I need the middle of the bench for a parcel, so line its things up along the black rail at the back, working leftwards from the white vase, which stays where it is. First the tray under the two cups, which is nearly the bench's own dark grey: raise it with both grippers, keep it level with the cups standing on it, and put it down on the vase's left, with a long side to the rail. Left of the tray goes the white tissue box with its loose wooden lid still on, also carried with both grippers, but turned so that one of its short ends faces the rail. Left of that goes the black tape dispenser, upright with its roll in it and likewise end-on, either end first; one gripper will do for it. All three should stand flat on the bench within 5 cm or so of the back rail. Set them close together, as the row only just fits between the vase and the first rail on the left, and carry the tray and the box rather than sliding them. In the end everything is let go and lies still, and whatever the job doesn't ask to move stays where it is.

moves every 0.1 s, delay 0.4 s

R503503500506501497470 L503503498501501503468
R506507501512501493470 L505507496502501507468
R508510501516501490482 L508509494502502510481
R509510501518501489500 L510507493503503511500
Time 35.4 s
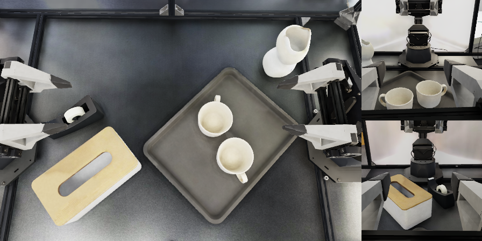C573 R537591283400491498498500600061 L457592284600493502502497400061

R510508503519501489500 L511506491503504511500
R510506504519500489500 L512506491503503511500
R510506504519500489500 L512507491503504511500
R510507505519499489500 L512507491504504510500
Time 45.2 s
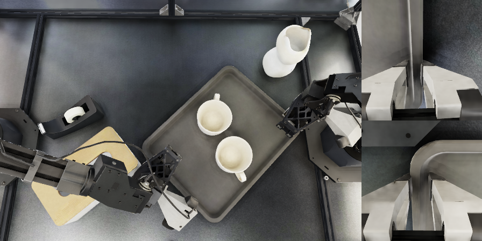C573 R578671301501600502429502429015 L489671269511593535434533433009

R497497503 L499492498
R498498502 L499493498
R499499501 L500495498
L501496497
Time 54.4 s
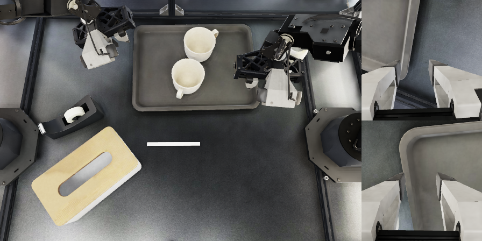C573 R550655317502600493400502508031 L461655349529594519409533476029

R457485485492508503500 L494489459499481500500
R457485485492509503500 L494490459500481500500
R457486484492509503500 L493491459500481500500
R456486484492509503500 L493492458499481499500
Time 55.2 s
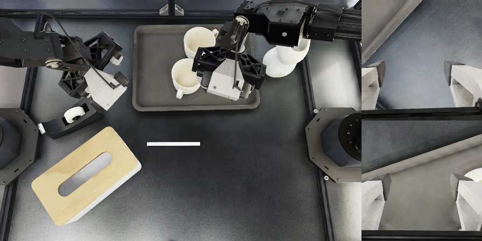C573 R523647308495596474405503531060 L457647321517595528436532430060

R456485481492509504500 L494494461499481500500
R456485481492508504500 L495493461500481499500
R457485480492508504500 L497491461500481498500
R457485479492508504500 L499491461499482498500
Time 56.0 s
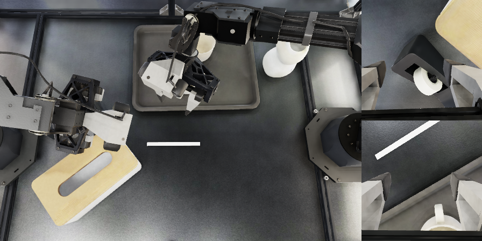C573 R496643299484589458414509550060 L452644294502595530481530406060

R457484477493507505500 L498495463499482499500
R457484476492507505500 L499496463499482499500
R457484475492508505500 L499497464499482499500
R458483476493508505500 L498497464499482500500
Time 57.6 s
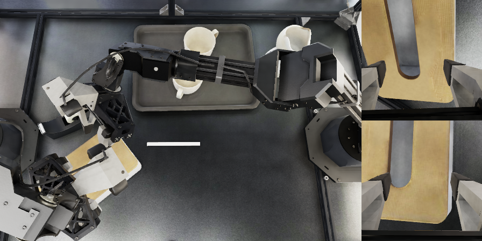C573 R452645278464574443435524572060 L447642255485597518556524421060

R491485489498501505500 L500507495
R490485489498501505500 L500507495501497500500
R492483490499501505500 L500505497
R493480491499500505500 L499504498
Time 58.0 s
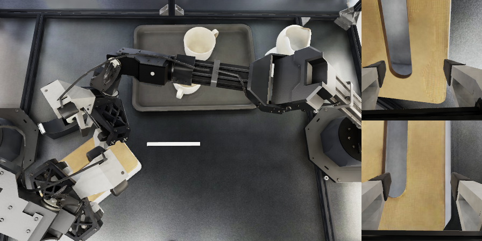C573 R449647277462573442437526573060 L447643253484597517560523424060

R495479492499500504500 L499503499
R495479493499500504500 L498503500
R496479493499500504500 L498502500
R496478493500500504500 L498502500
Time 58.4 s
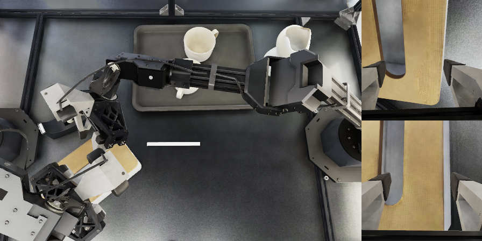C573 R448649276461572442438526574060 L448645252484597516563522425060

R496480494500500504500
R497482496500500504500
R498485498500500503500
R499489501
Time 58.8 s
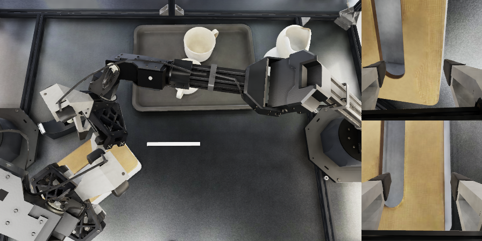C573 R447649275461571442438526574060 L448645251484597516563522426060

R500494501
R500498501
hold
hold
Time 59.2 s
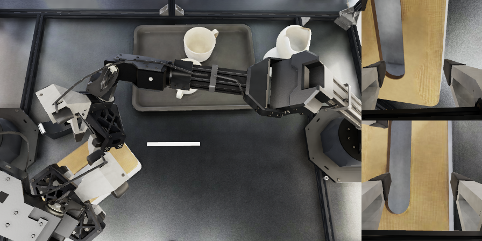C573 R447645274459570442437525574060 L448645251484597517563523426060

hold
R498508501 L500506498
R496514500 L500512497
R496520500500501500500 L500516497
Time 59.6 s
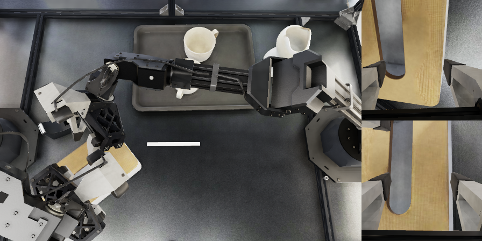C573 R446644274458570442437524574060 L448645251484597517563523426060

R496527500 L500516498
R499531499 L500514499500501500500
R501529498500500496500 L501508499
R502527498500500496500 L500507499
R503527497500500496500 L500507499
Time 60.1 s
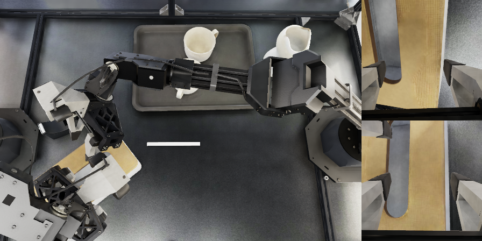C573 R445644274456569442437522575060 L447649251484597517563524426060

R503529497500499496500 L500508500
R503529497500499497500 L501508500
R503528497500499497500 L501508500
R503526497500499497500 L500507500
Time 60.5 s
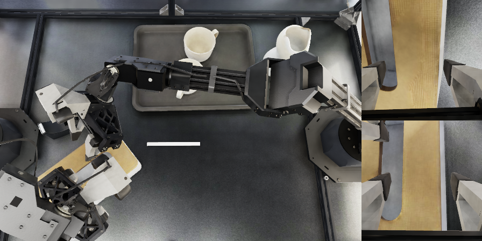C573 R444647274455569443438522575060 L447652251484597518562524425060

R504524496499499496500 L500504500
R504522496499499496500
R504520497500499496500
R504521497500499496500
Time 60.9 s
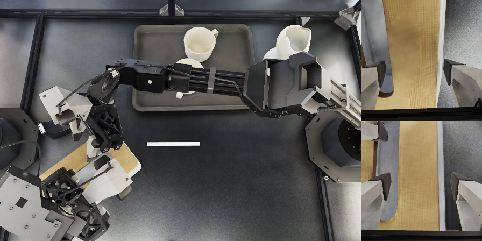C573 R444649274455569443438522575060 L447655251484597518562524425060

R504521497500499496500
R503515497
R502508498
R501505499
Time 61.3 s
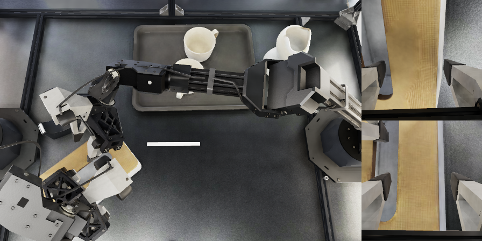C573 R444651274455569443438522575060 L447656251484597518562524425060

R500502501
hold
hold
hold
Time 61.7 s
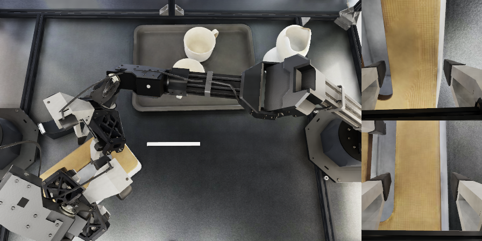C573 R445655273458570442438524575060 L447656251484597518562524425060

R499498501
R499498501
R499498501
R499498501
R499498501
R499498501
hold
R500499501500500501460 L501499500500500499460
R500499500500500500460 L501500500500500500460
R500500501500500500460 L500500499500500500460
R500501501500500500460 L500500500500500500460
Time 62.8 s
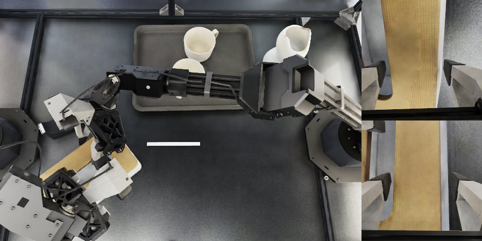C573 R445655273458570442438524575060 L447656251484597518562524425060

R500501501500500500460 L500499499499500500460
R500495501 L500494500
R500490501 L500489500
R500481501 L500481500
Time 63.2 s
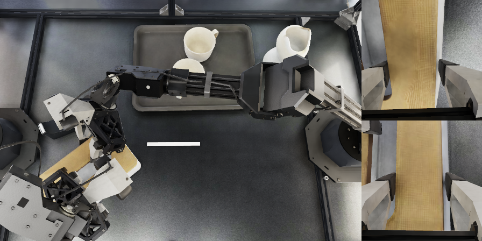C573 R445655273458570442438524574048 L447656251484597518562524425049

R501474500 L501474499
R501480500 L501479499
R501486500 L502486499
R502491500 L502491499
R502493500 L502493499
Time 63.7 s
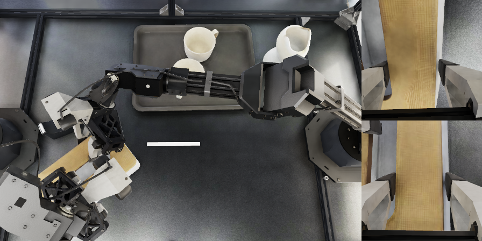C573 R444653273458570442437523574048 L447654251483597518562525426049

R502493500 L502493499
R501493500 L502493500
R501494500 L501495500
R501497500 L501497500
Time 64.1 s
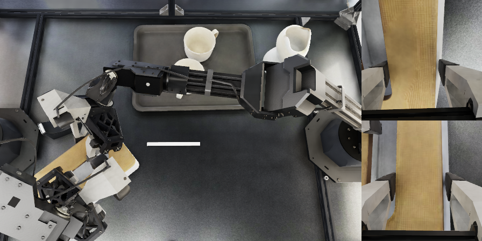C573 R444650273458570442437523574048 L447651251483597518562525426049

L501498500
hold
hold
hold
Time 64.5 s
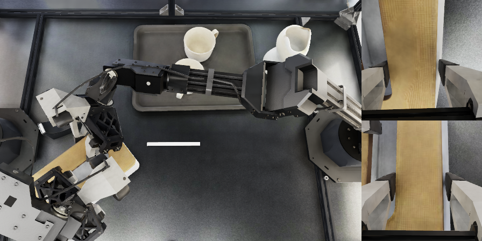C573 R445649273458570442438524574048 L447649251484597517562524425049

R500492504500502500490 L500492503500502499490
R501484507500504500490 L499484506500503499490
R504474512500506501490 L499474513501506500490
R505468517501509501490 L498469518501508500490
R507467523501512501490 L498468523501512500490
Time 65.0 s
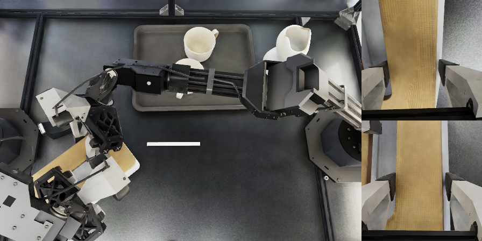C573 R445648273458570442438524575048 L447649251484597517561523425049

R508468527501514501490 L497470527501514500490
R509474530501517500490 L495475531501517500490
R510479533501520500490 L495479534500519500490
R509485534501522501490 L493486538501521500490
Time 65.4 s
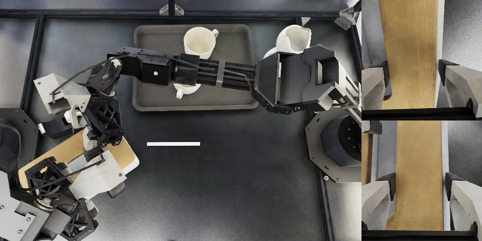C573 R446639277453570446445525580048 L447640255486597518554523419049

R509490536501523501490 L492492540501522500490
R508494536501523501490 L491496541502522500490
R508496536501523500490 L492498542502522500490
R508498534502523500490 L492501542502521500490
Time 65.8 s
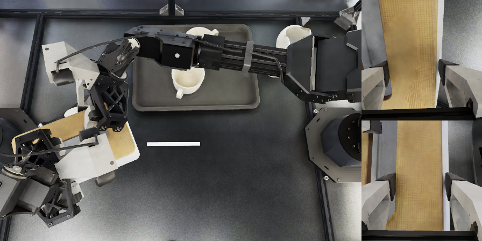C573 R450630287443570457464525590048 L445630265491598519535521409049

R508499535502523500490 L493502543502521501490
R507501534502522501490 L493503543501520501490
R506502534502522500490 L494504542501520501490
R506503533502521500490 L494505542501520500490
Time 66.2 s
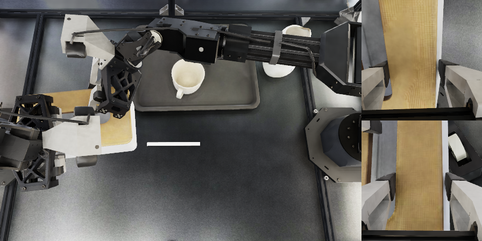C573 R453626298433570475491525596048 L442627278497598521507521402049

R506503532502521500490 L495505542501519500490
R505503532502521500490 L495505541501519501490
R505502531502521500490 L495505541501518501490
R505503531502520500490 L496506541500518501490
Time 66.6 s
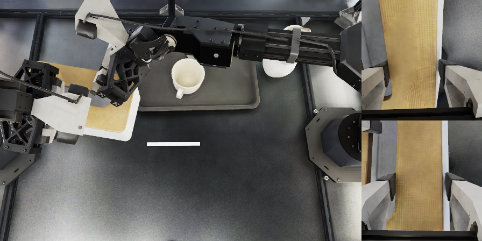C573 R456625308429570495518525595048 L440626292504598520480520404049

R504503531502520500490 L497506542500518501490
R504503532502520500490 L497506543500518501490
R504504532502520499490 L498506543500518502490
R502503533502520499490 L498506545500517502490
